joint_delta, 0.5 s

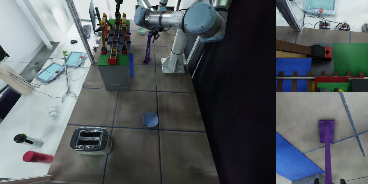R joints 13 -55 133 -269 -85 21, 278 -136 238, 30 57 -76, -88 47 0, 37. L joints -44 -198 -35 -84 -104 -65, 659 -222 467, 29 2 -96, 8 -100 0, 25. Camera 384 1118 1019, 2 -57 -82, -100 -5 1

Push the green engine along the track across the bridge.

R500500500500500500501 L510470551472520492501
